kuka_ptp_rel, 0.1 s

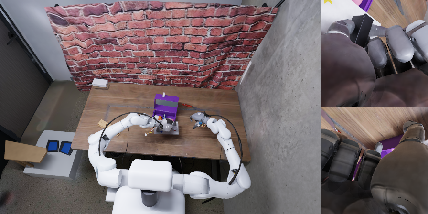R joints -52 -64 -4 -111 -22 14 45, 522 -265 176, 0 0 -100, -98 -20 -1, 49, tips -65 -135 235, -61 -194 236, -28 -144 134, -8 -148 132, 10 -153 129. L joints 8 38 57 -110 89 -50 -7, 513 -57 147, 73 0 -68, 3 -100 4, 11, tips -63 155 215, -63 175 216, -32 146 135, -10 144 129, 6 152 117. Camera -191 -40 1440, 56 3 -83, 8 -100 2

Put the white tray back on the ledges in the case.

R: GRIP(52.1)
L: PTP_REL {A1 -1.50, A2 -0.41, A3 0.72, A4 2.93, A5 2.89, A6 -0.03, A7 4.62}
L: GRIP(0.0)
